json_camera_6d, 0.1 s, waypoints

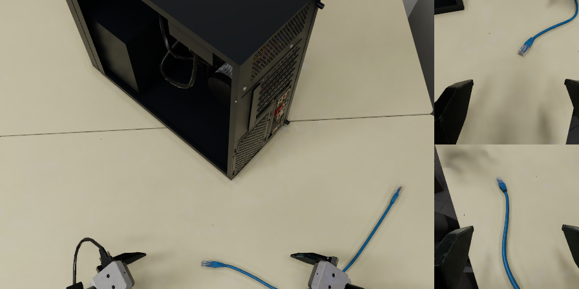R 129 243 852, -83 -14 53, 40 -82 40, 82. L -119 239 850, 78 -20 60, 50 77 -39, 82. Camera 938, 0 -43 -90
{"right": {"position": [0.129, 0.243, 0.852], "rotation": [-0.382, -0.546, -0.745, 0.399, -0.825, 0.400], "gripper": 0.082}, "left": {"position": [-0.119, 0.239, 0.850], "rotation": [0.385, -0.600, -0.701, 0.501, 0.774, -0.387], "gripper": 0.082}}

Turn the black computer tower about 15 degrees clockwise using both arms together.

{"right": {"position": [0.131, 0.234, 0.856], "rotation": [-0.382, -0.546, -0.745, 0.399, -0.825, 0.400], "gripper": 0.075}, "left": {"position": [-0.115, 0.232, 0.847], "rotation": [0.385, -0.600, -0.701, 0.501, 0.774, -0.387], "gripper": 0.082}}
